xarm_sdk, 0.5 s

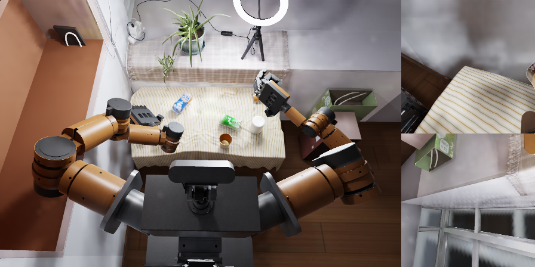R 575 -370 284, 73 -58 -36, -66 -45 -60, 97, tips -94 -63 158, -138 -165 150, -114 -186 148, -37 -90 43, -19 -109 34. L 439 361 62, -28 38 -88, 36 89 27, 78, tips -92 65 156, -129 155 150, -102 172 148, -37 90 42, -19 109 34. Camera -221 3 1391, 42 0 -91, 1 -100 1
right.set_servo_cartesian([575.4, -370.4, 284.3, -120.9, -45.6, -105.6])
right.set_gripper_position(552)
right.move_thumb(-93.8, -63.0, 157.7)
right.move_index(-137.8, -164.8, 150.2)
right.move_middle(-114.0, -185.9, 147.7)
right.move_ring(-37.2, -90.2, 42.5)
right.move_little(-19.4, -109.3, 33.8)
left.set_servo_cartesian([438.7, 361.2, 62.1, 162.9, -22.6, 165.1])
left.set_gripper_position(442)
left.move_thumb(-91.8, 65.1, 155.9)
left.move_index(-128.8, 155.3, 150.2)
left.move_middle(-102.2, 172.3, 148.4)
left.move_ring(-36.9, 90.4, 42.0)
left.move_little(-18.5, 109.0, 34.1)

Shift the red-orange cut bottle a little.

right.set_servo_cartesian([575.2, -370.3, 284.2, -120.9, -45.6, -105.6])
right.move_thumb(-93.3, -63.2, 157.6)
right.move_index(-138.4, -165.4, 149.9)
right.move_middle(-114.4, -186.4, 147.5)
right.move_ring(-37.2, -90.1, 42.6)
right.move_little(-19.2, -109.3, 34.4)
left.set_servo_cartesian([440.4, 361.2, 74.1, 162.9, -22.5, 165.1])
left.set_gripper_position(435)
left.move_thumb(-91.9, 65.1, 155.9)
left.move_index(-129.0, 155.5, 150.0)
left.move_middle(-101.9, 171.7, 147.7)
left.move_ring(-37.1, 90.7, 42.1)
left.move_little(-18.7, 109.0, 33.6)
